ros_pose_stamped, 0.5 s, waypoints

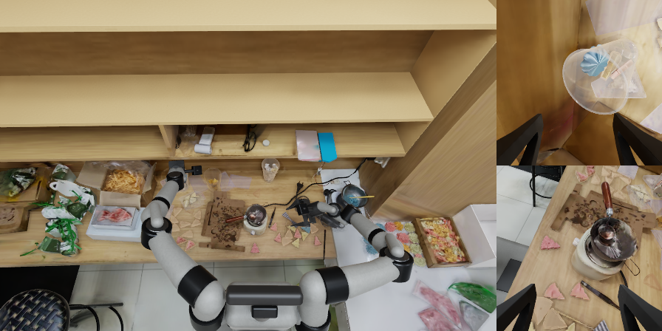R 372 -149 217, -7 81 -58, 95 22 20, 69. L 604 366 200, 53 18 -83, -83 -9 -55, 59. Camera -114 45 1346, 55 -1 -83, 0 -100 1
right_pose: {position: {x: 0.3719, y: -0.1495, z: 0.2166}, orientation: {x: -0.514, y: -0.724, z: -0.351, w: 0.298}}
right_gripper: {position: 0.0691}
left_pose: {position: {x: 0.6043, y: 0.3656, z: 0.1998}, orientation: {x: -0.724, y: 0.624, z: -0.149, w: 0.254}}
left_gripper: {position: 0.0592}

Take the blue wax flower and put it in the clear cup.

right_pose: {position: {x: 0.3719, y: -0.1496, z: 0.2164}, orientation: {x: -0.514, y: -0.724, z: -0.351, w: 0.298}}
right_gripper: {position: 0.0700}
left_pose: {position: {x: 0.6029, y: 0.3693, z: 0.1970}, orientation: {x: -0.729, y: 0.619, z: -0.147, w: 0.252}}
left_gripper: {position: 0.0599}
